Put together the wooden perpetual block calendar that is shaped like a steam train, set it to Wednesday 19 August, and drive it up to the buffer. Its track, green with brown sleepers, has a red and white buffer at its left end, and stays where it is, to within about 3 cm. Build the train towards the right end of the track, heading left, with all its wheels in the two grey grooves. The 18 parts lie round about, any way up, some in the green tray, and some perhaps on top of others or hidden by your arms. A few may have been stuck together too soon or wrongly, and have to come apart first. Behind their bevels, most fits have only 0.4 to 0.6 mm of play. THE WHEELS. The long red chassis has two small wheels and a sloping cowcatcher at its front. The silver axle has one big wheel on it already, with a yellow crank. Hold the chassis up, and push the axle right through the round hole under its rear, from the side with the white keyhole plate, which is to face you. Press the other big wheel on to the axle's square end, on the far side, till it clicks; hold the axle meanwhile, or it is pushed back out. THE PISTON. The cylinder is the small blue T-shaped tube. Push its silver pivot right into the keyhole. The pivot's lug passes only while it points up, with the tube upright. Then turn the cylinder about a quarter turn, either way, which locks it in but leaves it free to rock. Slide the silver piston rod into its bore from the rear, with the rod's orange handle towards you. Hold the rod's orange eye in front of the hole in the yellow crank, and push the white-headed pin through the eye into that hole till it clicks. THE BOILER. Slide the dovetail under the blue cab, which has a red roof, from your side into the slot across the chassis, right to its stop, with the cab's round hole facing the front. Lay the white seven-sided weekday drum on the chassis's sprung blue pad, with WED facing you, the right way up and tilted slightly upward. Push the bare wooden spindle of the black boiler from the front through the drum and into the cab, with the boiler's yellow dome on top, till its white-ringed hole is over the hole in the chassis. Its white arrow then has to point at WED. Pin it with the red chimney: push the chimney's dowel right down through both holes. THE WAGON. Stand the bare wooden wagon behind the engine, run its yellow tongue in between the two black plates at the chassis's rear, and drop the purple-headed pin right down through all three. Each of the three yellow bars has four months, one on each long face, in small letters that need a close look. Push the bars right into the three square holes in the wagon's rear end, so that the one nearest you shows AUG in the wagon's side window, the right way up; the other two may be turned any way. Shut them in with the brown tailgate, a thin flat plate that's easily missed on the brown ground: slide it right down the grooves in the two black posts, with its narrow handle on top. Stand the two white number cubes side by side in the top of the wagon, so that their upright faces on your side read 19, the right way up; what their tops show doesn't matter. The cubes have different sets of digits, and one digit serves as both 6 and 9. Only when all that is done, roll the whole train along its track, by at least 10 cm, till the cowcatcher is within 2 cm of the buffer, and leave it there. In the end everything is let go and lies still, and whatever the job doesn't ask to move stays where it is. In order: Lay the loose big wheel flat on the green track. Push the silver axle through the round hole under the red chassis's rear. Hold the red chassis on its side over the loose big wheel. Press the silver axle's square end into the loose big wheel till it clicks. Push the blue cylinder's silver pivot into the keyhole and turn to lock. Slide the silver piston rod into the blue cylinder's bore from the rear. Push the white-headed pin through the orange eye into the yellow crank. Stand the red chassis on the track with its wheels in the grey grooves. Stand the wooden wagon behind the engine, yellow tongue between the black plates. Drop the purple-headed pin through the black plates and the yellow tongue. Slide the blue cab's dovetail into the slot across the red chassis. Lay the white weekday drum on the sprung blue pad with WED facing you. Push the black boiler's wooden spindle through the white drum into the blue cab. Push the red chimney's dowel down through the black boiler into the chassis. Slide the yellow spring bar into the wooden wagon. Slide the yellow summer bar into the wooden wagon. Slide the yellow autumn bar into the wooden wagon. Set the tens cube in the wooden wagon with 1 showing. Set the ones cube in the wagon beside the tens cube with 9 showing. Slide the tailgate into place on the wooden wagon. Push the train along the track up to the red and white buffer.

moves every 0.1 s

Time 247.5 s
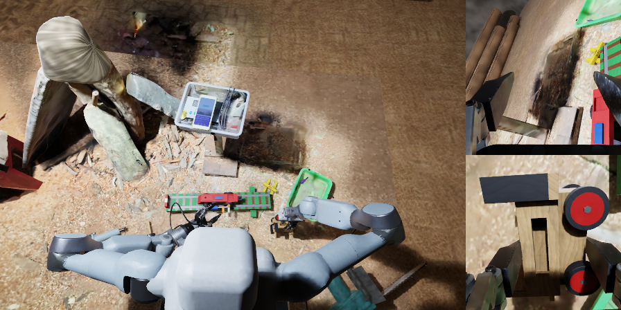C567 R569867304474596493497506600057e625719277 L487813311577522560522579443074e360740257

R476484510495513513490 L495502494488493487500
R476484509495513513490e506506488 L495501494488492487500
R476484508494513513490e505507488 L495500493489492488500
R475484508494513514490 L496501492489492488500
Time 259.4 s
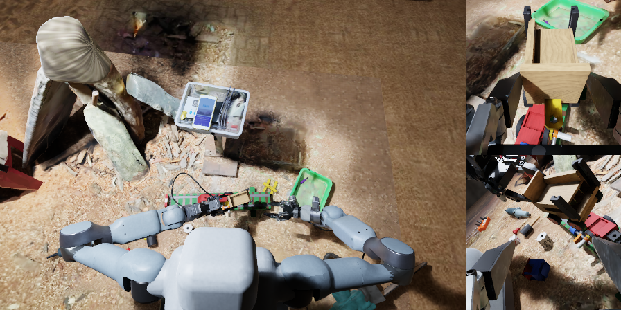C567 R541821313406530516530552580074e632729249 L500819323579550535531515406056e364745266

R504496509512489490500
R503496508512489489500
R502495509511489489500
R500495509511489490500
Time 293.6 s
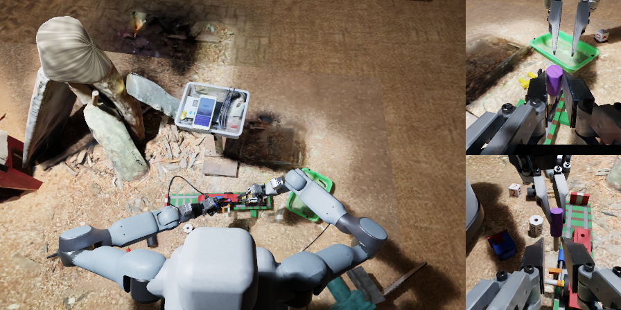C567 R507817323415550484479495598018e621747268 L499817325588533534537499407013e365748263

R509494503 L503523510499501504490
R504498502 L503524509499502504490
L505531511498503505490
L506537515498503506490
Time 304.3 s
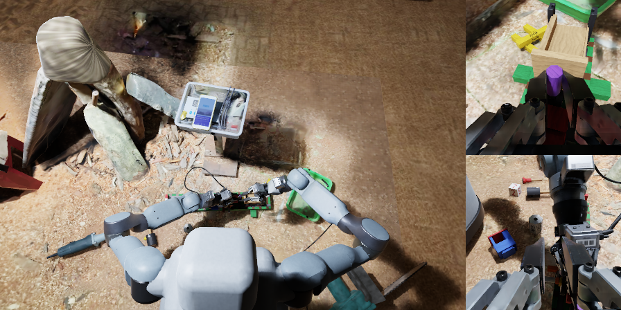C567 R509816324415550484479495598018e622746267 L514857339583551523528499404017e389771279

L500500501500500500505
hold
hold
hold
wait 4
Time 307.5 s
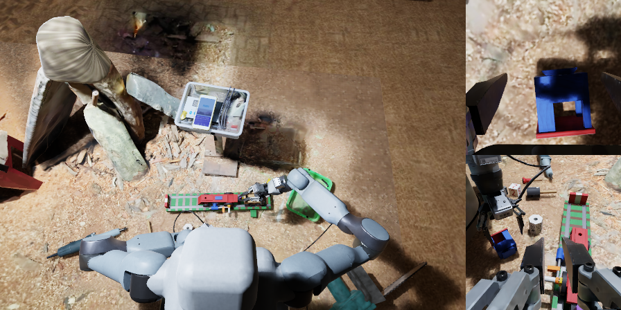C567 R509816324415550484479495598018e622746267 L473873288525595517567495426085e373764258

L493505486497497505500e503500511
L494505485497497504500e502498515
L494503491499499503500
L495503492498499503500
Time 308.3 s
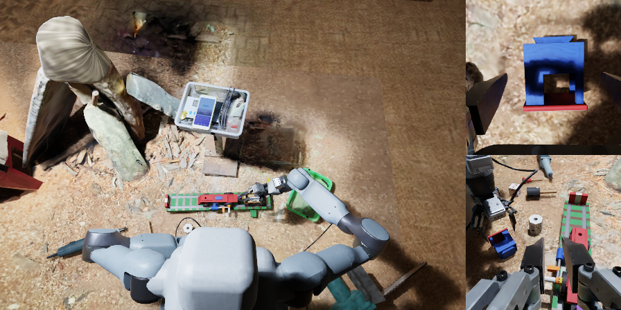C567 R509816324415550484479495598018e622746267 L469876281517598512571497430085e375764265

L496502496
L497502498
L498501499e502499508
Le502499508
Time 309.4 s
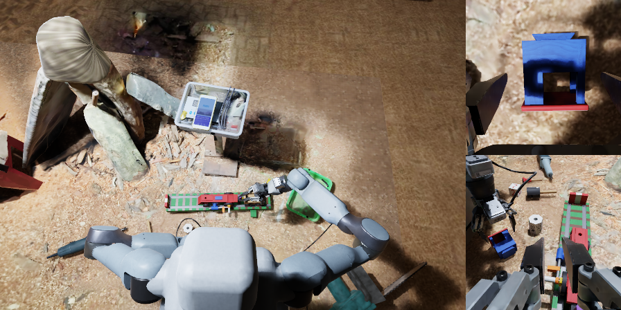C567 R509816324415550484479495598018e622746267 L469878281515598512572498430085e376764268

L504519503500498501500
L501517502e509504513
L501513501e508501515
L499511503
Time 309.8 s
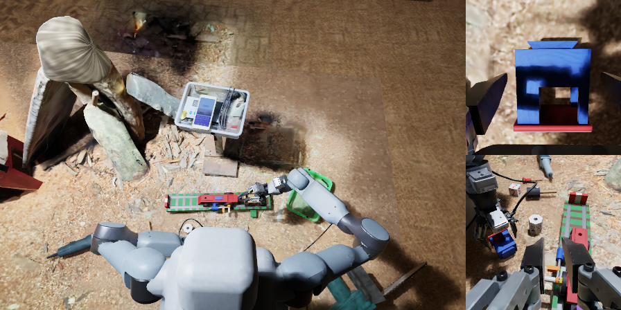C567 R509816324415550484479495598018e622746267 L471884281515598513573498432085e380767271

L499509501
L500508500
L500508500e505499511
L500508500e505499513
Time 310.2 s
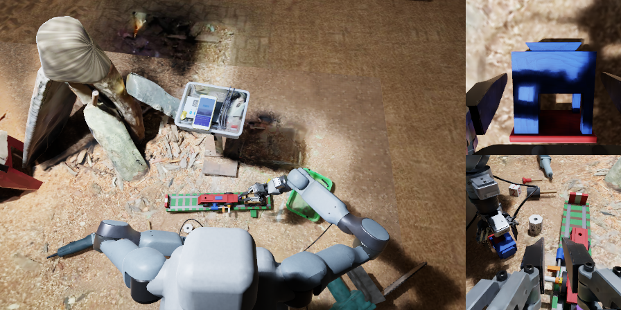C567 R509816324415550484479495598018e622746267 L471887282514598512573498432085e382768273

L499507502
L499504501
hold
L500500499500500500460
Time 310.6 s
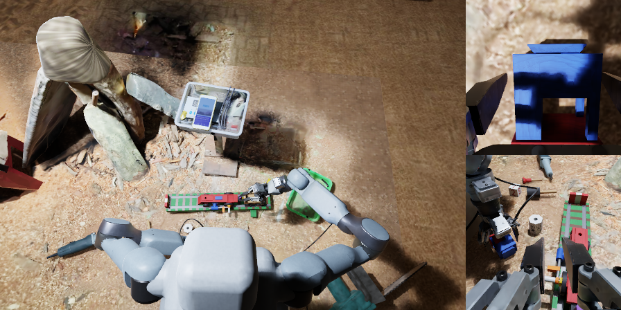C567 R509816324415550484479495598018e622746267 L471888282514598513573498431080e383768275

L500500499500500500460
L500500499500500500460
L500500499500500499460
L500500499500500499460
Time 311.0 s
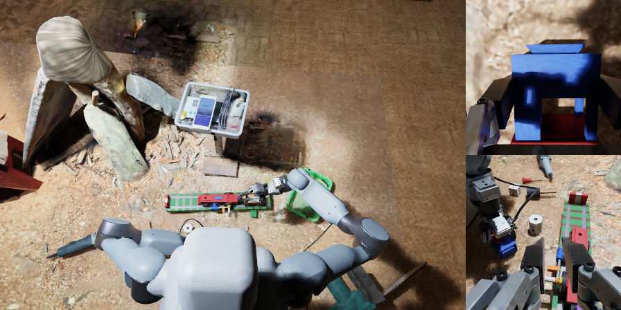C567 R509816324415550484479495598018e622746267 L471888282515598513573498432064e383767275

L499501499499500500460
hold
hold
hold
hold
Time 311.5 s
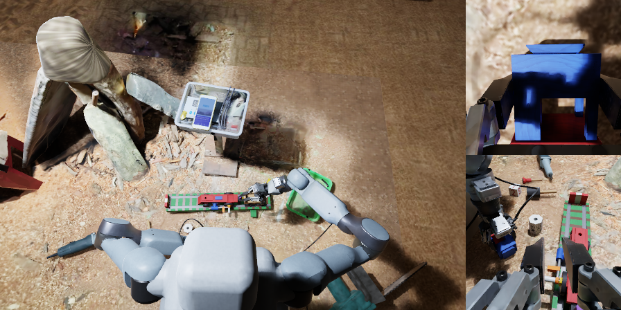C567 R509816324415550484479495598018e622746266 L471888282515598512573497432064e382767275

R500502499506504501540 L500486501
R500504497512508503540 L501472502499499499490
R500505490514508504540 L509467511497493493490
R498505489514508504534 L514470518495489489490
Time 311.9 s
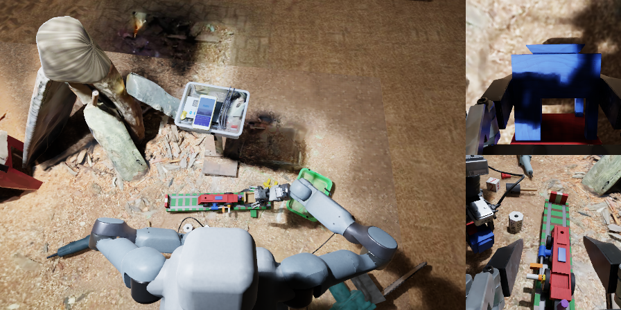C567 R510817324413548503490476597065e626743258 L472880283519598508577490437064e379763275

R498504490514508504523 L514471524495487488490
R499504489514508504512 L515470524494487488490e486480502
R499505488513508505500 L515470524494486487490e487480501
R499506487513508505500 L514470525494486487490
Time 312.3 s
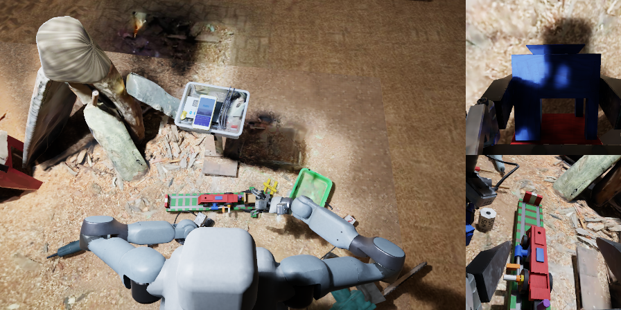C567 R510818323412540525504455589082e629740249 L477869291535594503584470455064e373755274

R499507488513508504500 L513470523494487488490
R499506488513508504500 L514470524494487488490
R499506489513508504500 L514470524494486488490
R499507489513508504500 L513471524494486488490
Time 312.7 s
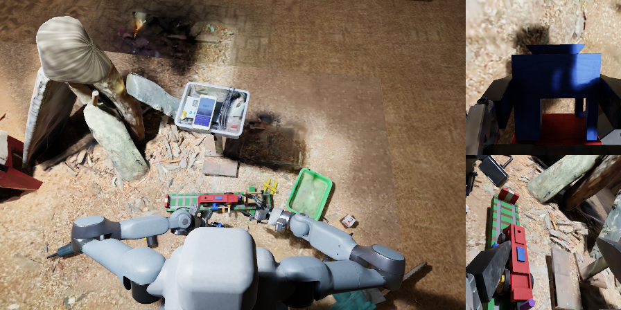C567 R510820321414528543517437575082e629742244 L482858298550587501584452476064e369750272

R499507490513508504500 L513471523494487488490
R500509491513509504500 L513471523493487488490
R500509491513509504500 L512472524493486488490
R500510491513508504500 L512472525494486488490
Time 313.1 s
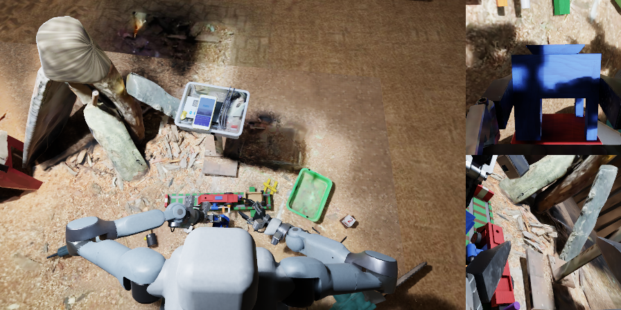C567 R510821319419514556528425560082e627748241 L487848305563578502578438496064e367747271

R501510492513509504500e487528486 L511472523494486488490
R502510493513509504500e484530485 L511473521493486488490
R501507495507505502500 L511473520493487488490e498502490
R501506499 L512473521493487488490e498504490
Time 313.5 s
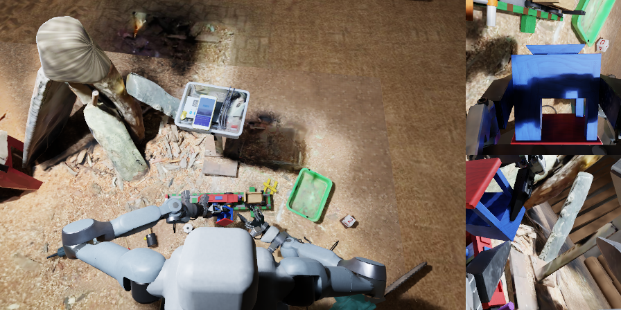C567 R510824315424501565537418543082e622757237 L492838313574567508565426518064e366747268

L507484513496492493490
L505486511497493495490
L507484511496491493490
L508482512496492492490
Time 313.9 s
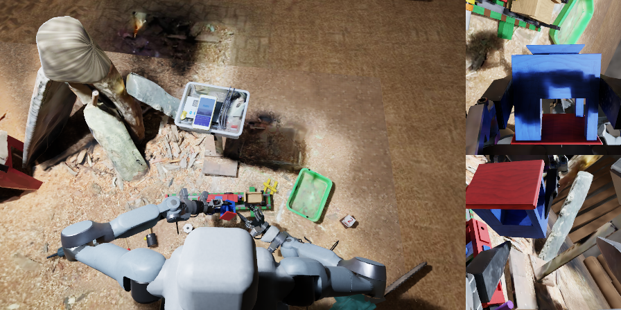C567 R511824316425501566537418543082e622757237 L495831319580558514551421533064e365747266

L505489505498496496490
L504491506498496497490
L505490505498496496490
L504490505498496496490
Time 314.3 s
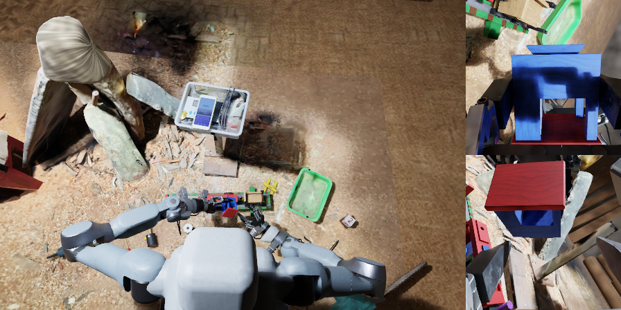C567 R511824316425501566537417543082e622758237 L496828321582555517546420538064e365747266

L504491504498497497490
L504492504499497497490
L504492504499497497490
L504493503499498497490
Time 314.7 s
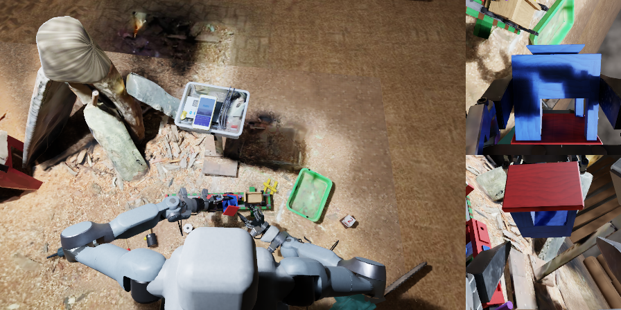C567 R511824316425501566537417543082e622758237 L497825323583552520540419543064e365748265

L504492503499498497490
L503495502e501505495
L502497500e501504495
L502498499
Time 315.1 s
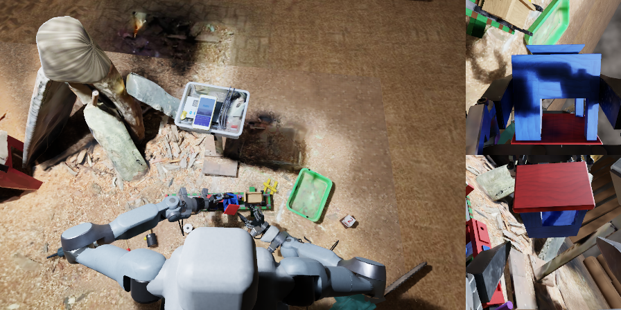C567 R511824316425501566537417543082e622758237 L498824324584550521538419544064e366749264

L501499499
L501499499
L501499499
L501499499
L501498499
L501498499
L501499499
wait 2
R493499507500501501500
R487499513
R485498514501501501500
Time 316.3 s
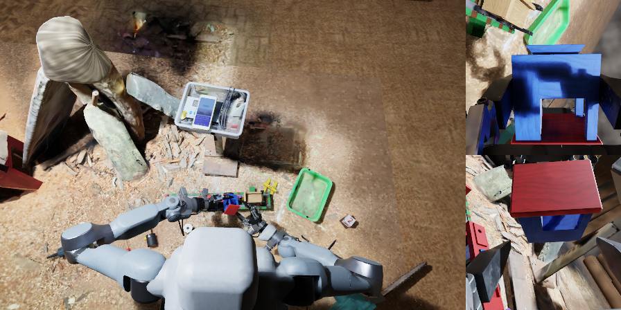C567 R508824318425500566538418543082e620760237 L498824324584550521538419544064e366749264

R493498509
R494500507
R493500508
R492498508
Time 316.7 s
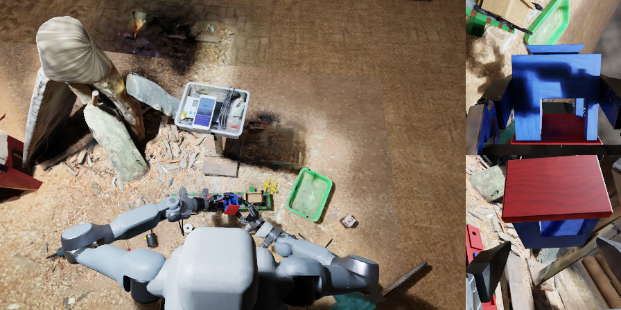C567 R505824321426500567538418542082e618763238 L498824324584550521538419544064e366749264

R494499507
R495499506
R495499506
R495499506
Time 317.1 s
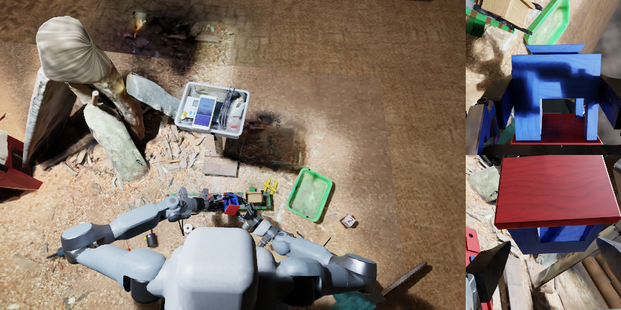C567 R502824324426499567538418542082e617764239 L498824324584550521538418544064e366749264

R495500506
R498500504
hold
R500500501500500500460
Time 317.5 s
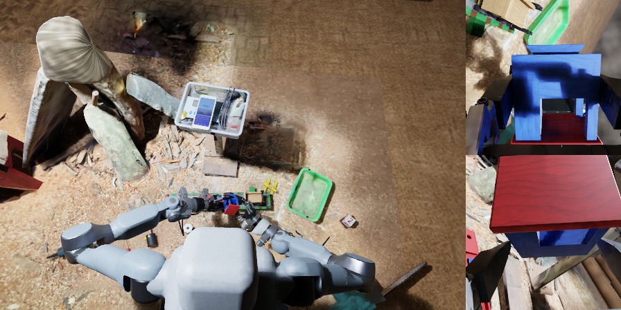C567 R501824325426499567538418542077e617765240 L498824324584550521538418544064e366749264

R500500501500500500460
R500499501500500500460
R500499501500500500460
R500500501500500500460
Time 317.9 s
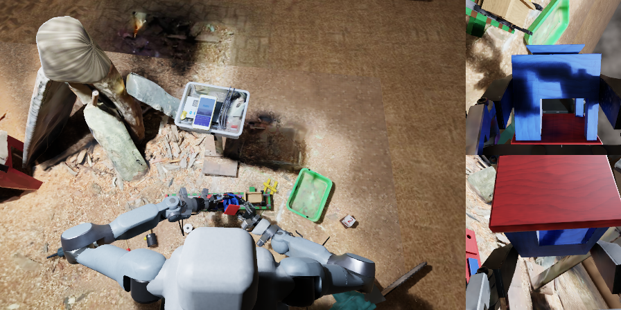C567 R501824325426499567538418542064e617765240 L498824324584550521538419544064e366749264

R500500501500500500460
hold
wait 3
L500500500500500500514
L500500500500500500514
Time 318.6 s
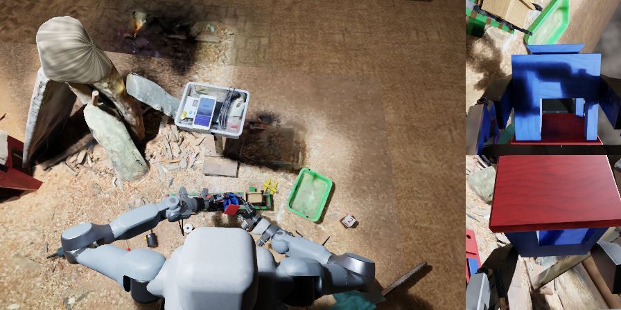C567 R501824325426499567538418542064e616765240 L498823324584550521538418544068e366749264

L500500500500500500512
hold
hold
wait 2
L494497498
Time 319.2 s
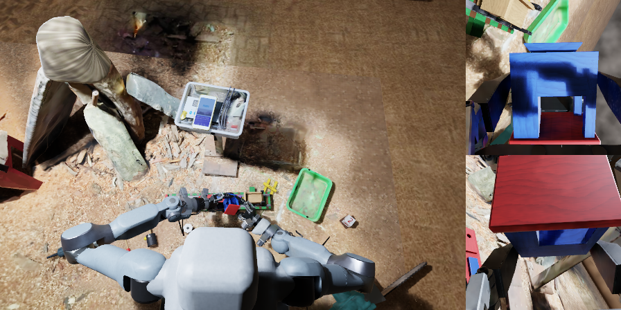C567 R501824325426500567538418542064e616765240 L498823324584550521538418544076e365748264

L488493497
L485491497
L487492497
L490493497
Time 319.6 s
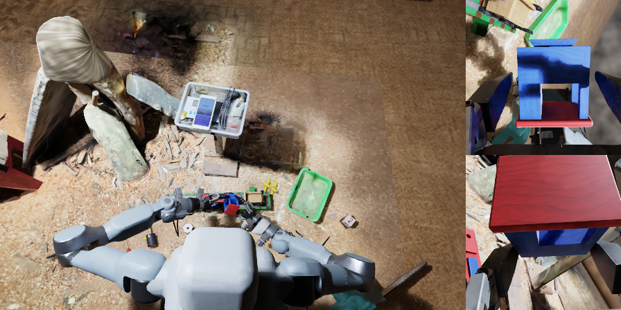C567 R501824325426499567538418542064e616765240 L493820323584550521538418544076e362744261

L492494497
L494495497
L494496498
L494496498e498498492
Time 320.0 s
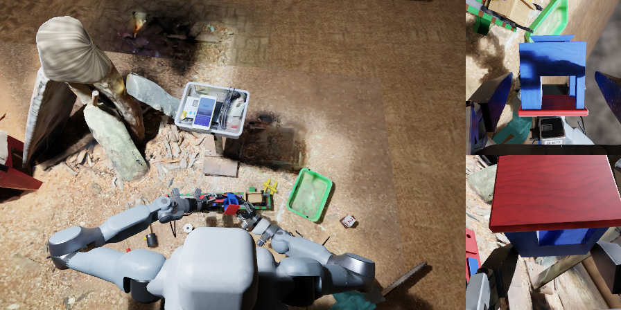C567 R501824325426499567538418542064e616765240 L490818322584550521538418544076e361741260

L494496498e498498492
L494497498
L496499499
hold
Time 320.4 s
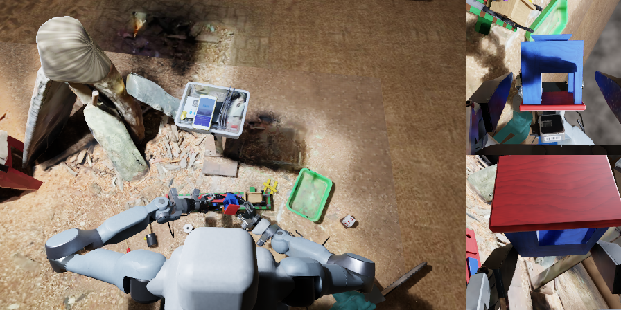C567 R501824325426499567538418542064e617765240 L488818321584550521538418544076e360740258

hold
hold
R513493505499503503490 L493498499501501500490
R525486510497506506490 L487497498503502500490
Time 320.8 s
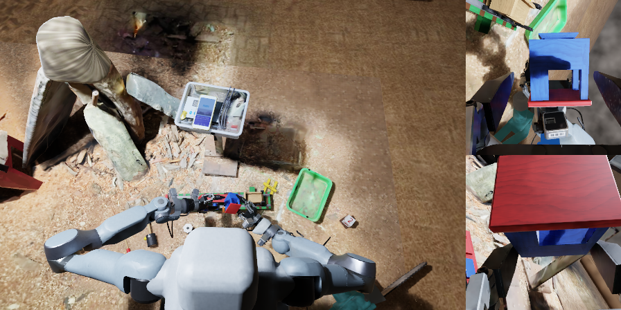C567 R504822326428498569542419542064e617764240 L487817321585549520538418542071e360739257

R532484512497507507490 L484497499504502501492
R520489507498504505490 L489499499
R521490508497504505490 L494505502506504501500
R527487510495507508490 L496510504510507502500
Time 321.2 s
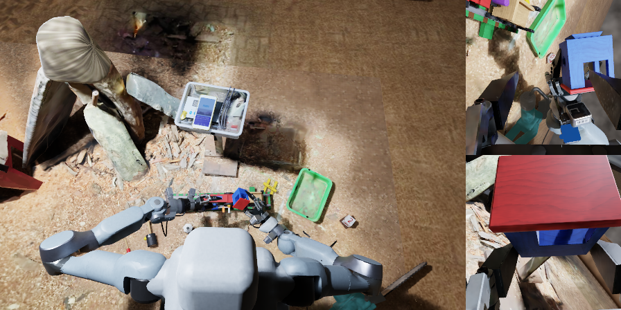C567 R515816330434495575553426541064e620760238 L483817321585549520541415533066e359736256

R531486512496508508490 L494513506510506502500
R528487510494509510490 L493515505511507502500
R531488512492511512490 L493518505514510502500
R526491510492512513490 L492520507515510502500
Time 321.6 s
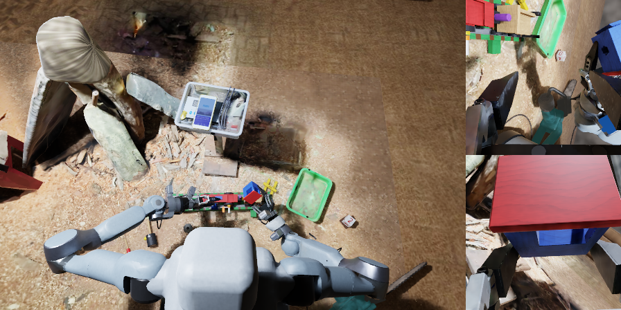C567 R527812335447493584569439538064e623756236 L482822324587547518546412510066e360739257

R522495508492512512490 L491520508514509502500
R515500504490511512490 L491520507514510503500
R511502503490511512490 L492520507515510503500
R507505501490511511490e495509489 L492518509515510502500
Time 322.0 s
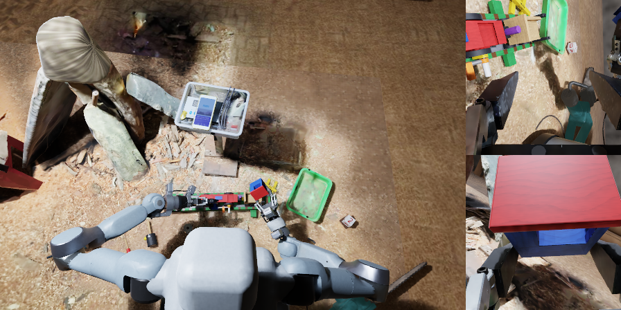C567 R534812338463497593584457532064e622756234 L479828326588546515548414483066e362744259

R504508501489512511490 L492519508515510502500
R501510499488512510490 L491519510516509503500
R498510498488511510490 L491518509515509503500
R497512498487510509490 L492518509515510502500
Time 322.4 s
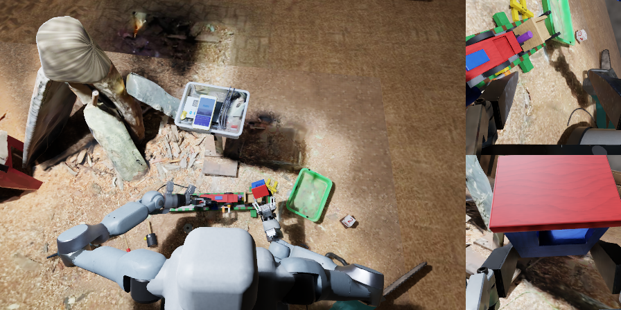C567 R535817337480510597594474522064e619761230 L477834329589545512545422457066e364747262

R497513498486510509490 L492518509516510502500
R495513498486510508490 L491519509515510502500
R493514497486509507490 L491518508515510503500
R489517495485509507490 L491519510516510503500
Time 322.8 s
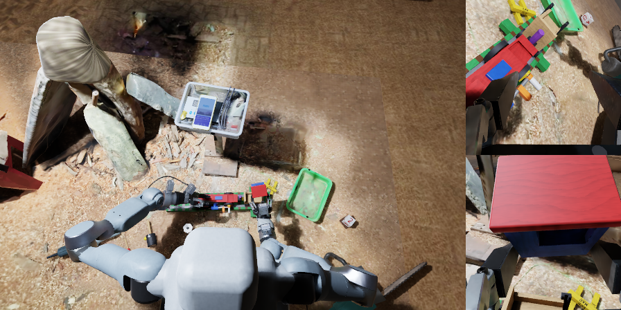C567 R534824336492529595599488512064e615767229 L474841332589545508538436433066e367751266

R486520494484508506490 L492518509516510502500
R480523492485507505490 L493517508514509502500
R478524492486506504490 L493516507512508502500
R481520494489504503490 L494512506510506502500
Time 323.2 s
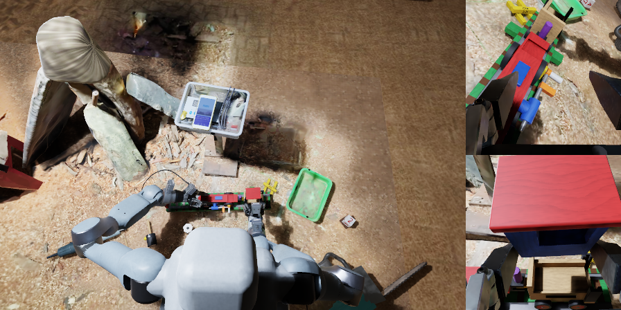C567 R526834332498549587600497504064e607776229 L473846334589545505530452418066e371755270

R482519494492503501490e477520495 L494511506509505502500
R480523492491503501490e473522494 L495510505509506502500e506509502
R475528488490503501490 L496511505510507501500e507510503
R485518493494502500490 L497507506507504500500
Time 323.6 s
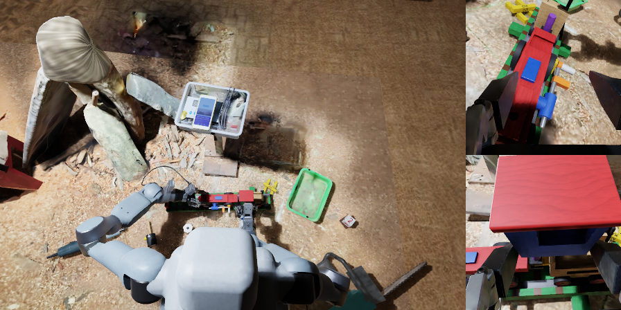C567 R518842329501559581600499500064e597784228 L471849335589546504523463410066e373757271

R485517493495501500490 L494511505509505502500
R482520492494501500490 L493515506513509502500
R477522490493501501490 L493517507515510502500
R479521490493501500490 L492518509515510503500
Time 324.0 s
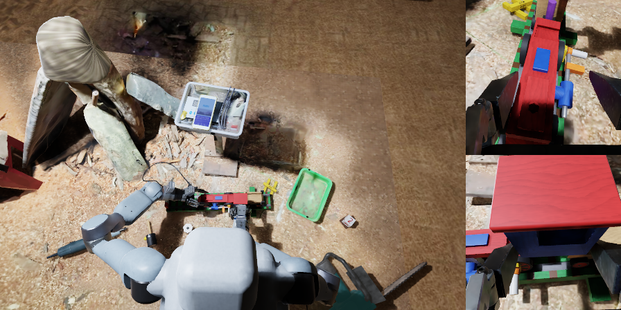C567 R510850326502565576600499498064e589788228 L469855337588548501511482402066e376760274

R482519492495501500490 L492517509515509503500
R482517493496500500490 L493516509515509502500
R491511495 L495510505508505501500
R492509495498500500490 L497504504
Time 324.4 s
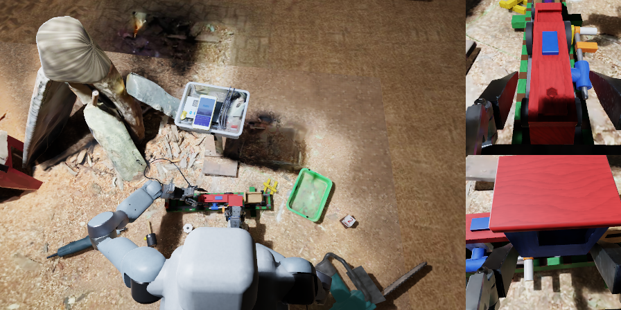C567 R505855324502569572600499498064e583792229 L467859338587549500502497400066e379762276

R491510495498501500490 L499501502
R489510495497500500490
R493507496
R495505498e492503494
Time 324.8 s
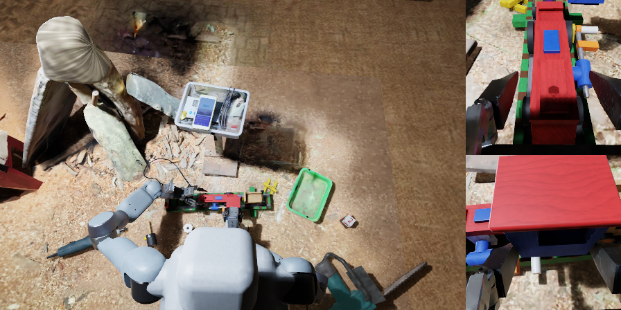C567 R502857323503571571600499497064e580793229 L467860339587549500502497400066e379762276

R494505497499500500490e491503494 Le501504496
R494507495 Le501504496
R496507497498500500490
R497505497e498501505 Le499500499
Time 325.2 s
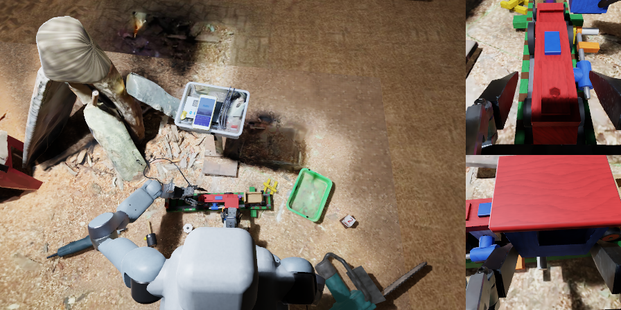C567 R500859322503572569600499497064e578794228 L467859339587549500502497400066e380763276

R496505498
R496504499499500500490
R497504498
R498501499
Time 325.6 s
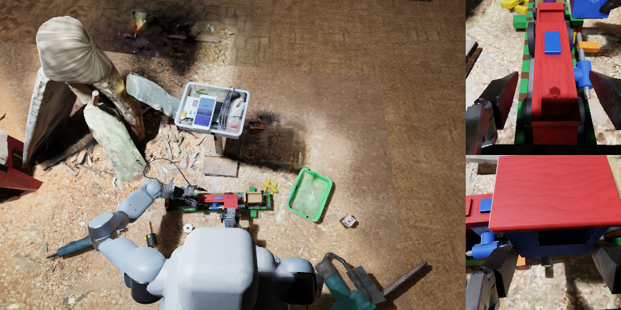C567 R499860321503573569600499497064e577794229 L467859339587549500502497400066e380763276

hold
hold
L508505500
L515509500
L518509500
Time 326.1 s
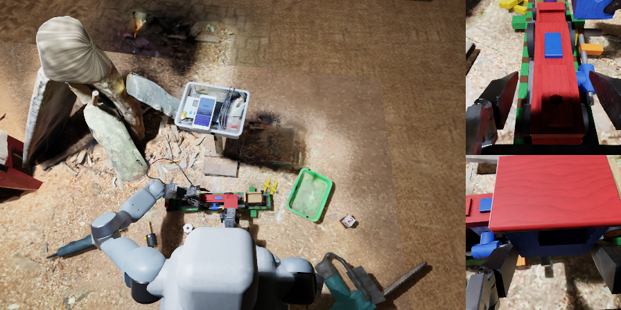C567 R499860321503573569600499497064e577794229 L471861339587549500501497400066e382765276

L513508499
L509507500
L508506500
L507505500
